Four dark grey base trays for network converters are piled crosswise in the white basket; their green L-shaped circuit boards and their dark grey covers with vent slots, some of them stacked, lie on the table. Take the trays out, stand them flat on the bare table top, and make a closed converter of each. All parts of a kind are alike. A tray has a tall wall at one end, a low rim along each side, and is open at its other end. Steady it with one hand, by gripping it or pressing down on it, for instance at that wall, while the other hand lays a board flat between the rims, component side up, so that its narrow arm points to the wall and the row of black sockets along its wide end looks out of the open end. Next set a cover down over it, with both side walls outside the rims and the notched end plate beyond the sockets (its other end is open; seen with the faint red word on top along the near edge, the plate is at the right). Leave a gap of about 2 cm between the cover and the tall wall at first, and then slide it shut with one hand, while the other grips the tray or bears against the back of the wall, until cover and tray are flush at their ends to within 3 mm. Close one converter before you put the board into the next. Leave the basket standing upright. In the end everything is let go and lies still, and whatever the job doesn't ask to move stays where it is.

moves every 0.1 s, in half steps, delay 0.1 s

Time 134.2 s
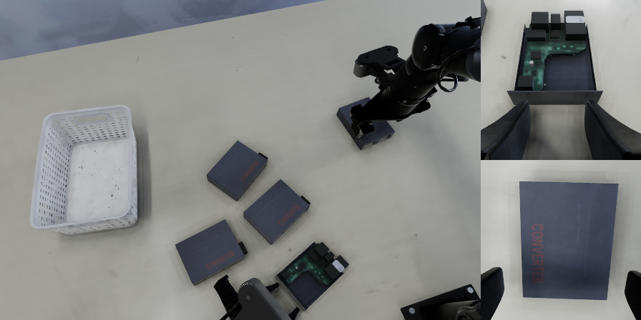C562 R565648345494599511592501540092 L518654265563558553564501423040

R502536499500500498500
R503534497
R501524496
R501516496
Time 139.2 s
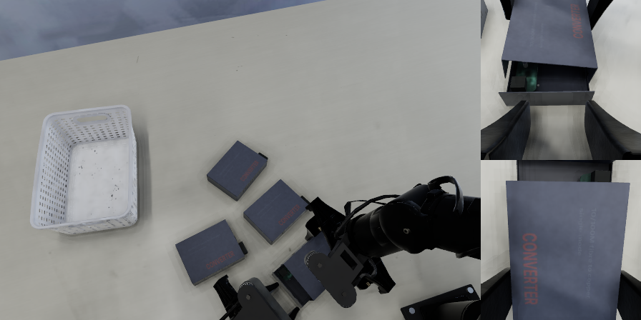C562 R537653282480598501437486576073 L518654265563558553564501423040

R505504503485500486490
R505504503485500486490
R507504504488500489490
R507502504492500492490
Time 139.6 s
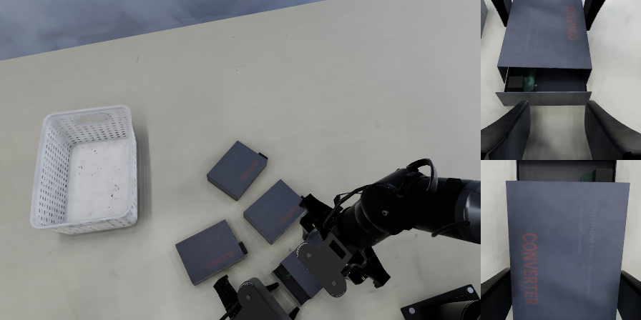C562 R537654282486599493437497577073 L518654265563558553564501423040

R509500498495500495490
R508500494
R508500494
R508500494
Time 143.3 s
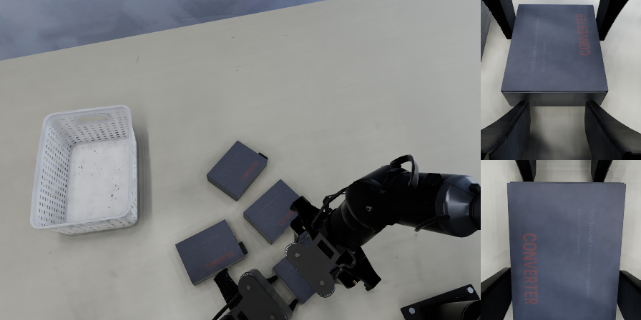C562 R533654280487598488437501578081 L518656268562558553565501424040

R497488505503498505500 L498474491
R500488506 L493474488
R500490506 L489478487
R501492504 L493486488
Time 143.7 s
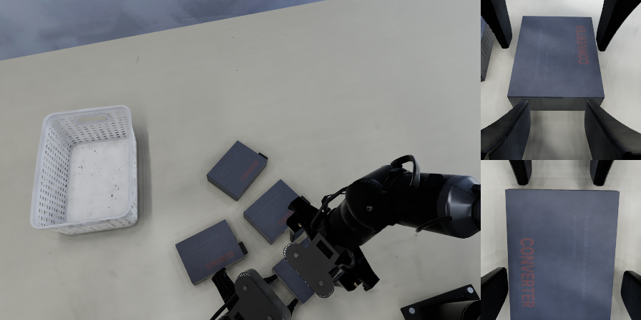C562 R532653280485598489437499577086 L517653268563556554565500424040

R501494502 L496490491
R505502497498502500500 L498500493497502503500
R506512491495504497500 L497508497
R506510491497504497500 L499506498
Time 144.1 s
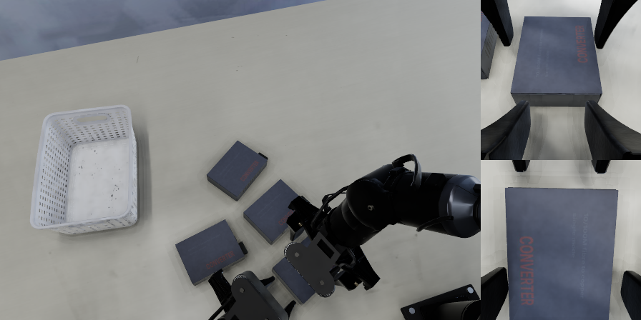C562 R532653280485598489436499577086 L516652267562557554565500424040

R506508493 L499504498
R503506495 L499504498
R503504497 L499504498
R503504497 L499504496
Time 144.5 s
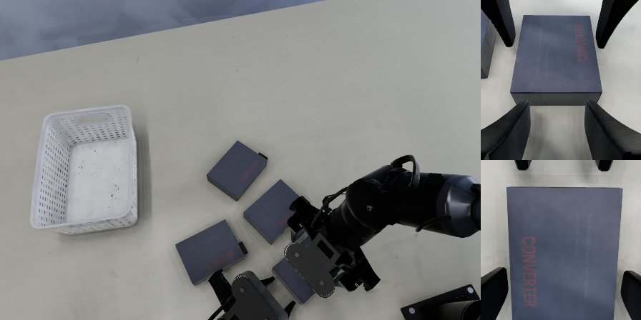C562 R533654280486598488437500578086 L516652267562557553565500424040

R503504497 L499504496
R503504497 L500504498
R503504497 L500504498
R503504497 L500504498
R500504498
hold
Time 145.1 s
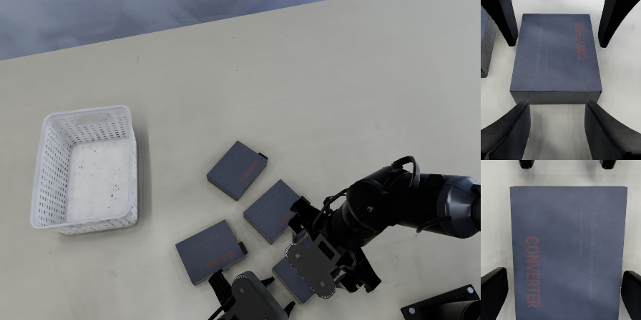C562 R533654279486598487438501578086 L516652267562557553564501424040

hold
hold
hold
hold
hold
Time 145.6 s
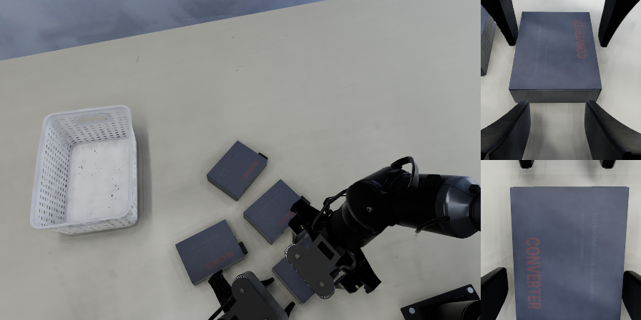C562 R533655279486598487438502578086 L516652267562558553564500424040

hold
R499478506501498502500 L500488494
R495458511503496505500 L497476489500500498500
R500430515503498503500 L487458480
R508408517 L475444475
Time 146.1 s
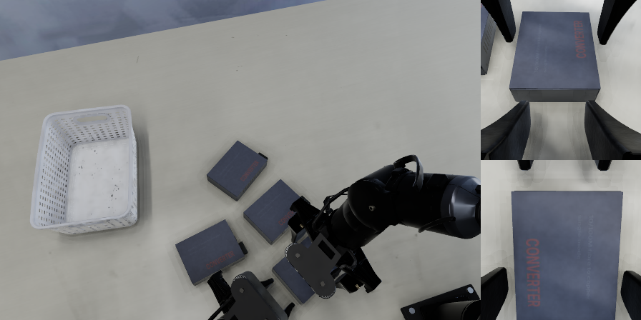C562 R532652279485598488437500578086 L516651266562558552565500424040

R524408521504498499500 L466428471
R534414521 L463418468
R530440518 L467426469498502500500
R523460514 L473440470
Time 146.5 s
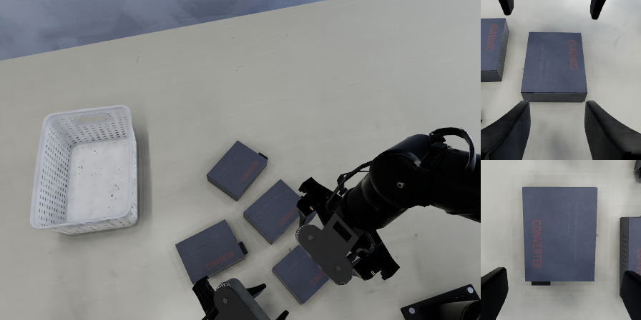C562 R535639282484598489438499578086 L511639263563557553565499424040

R513486505499498498500 L480472482500502502500
R505502497497500497500 L487494495503502505500
R502502499 L494502500
hold
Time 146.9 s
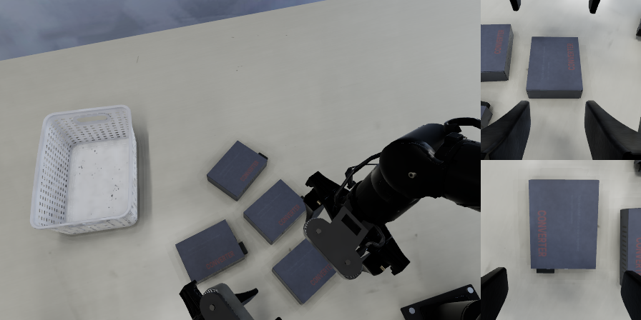C562 R536637282485598488438500578086 L509634260563558552564499424040

hold
hold
hold
hold
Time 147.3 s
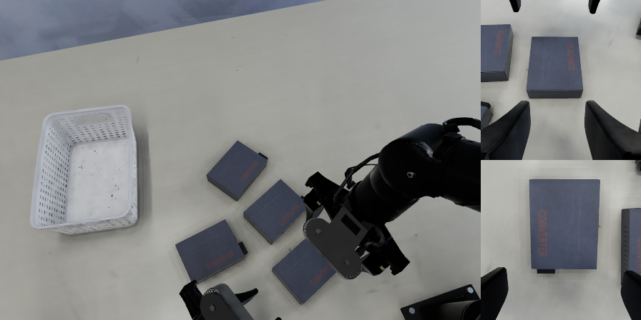C562 R536637282485598488438501578086 L509634260563558552564500423040

hold
hold
hold
hold
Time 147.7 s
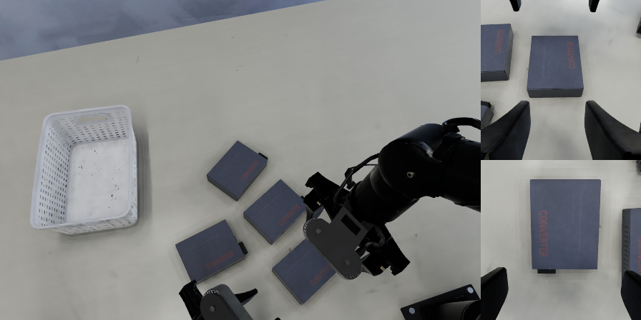C562 R537637282485598487437501578086 L509634260563558552564501423040

hold
hold
hold
hold
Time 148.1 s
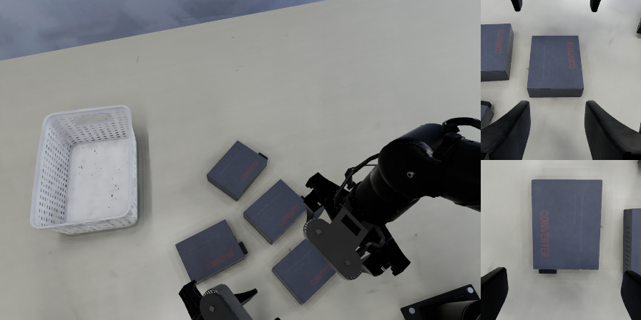C562 R537637282486598487437501578086 L508634260563558552564501423040

hold
hold
hold
hold
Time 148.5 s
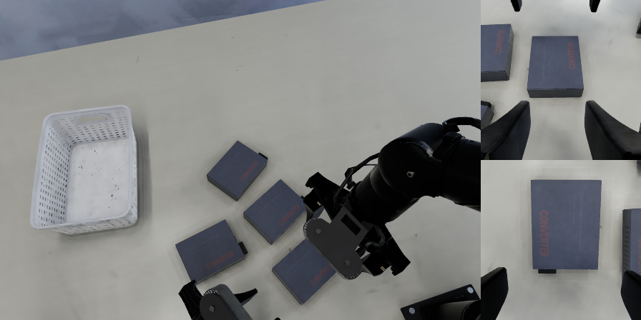C562 R537637282486598487437501578086 L508634260563558552564501423040

done
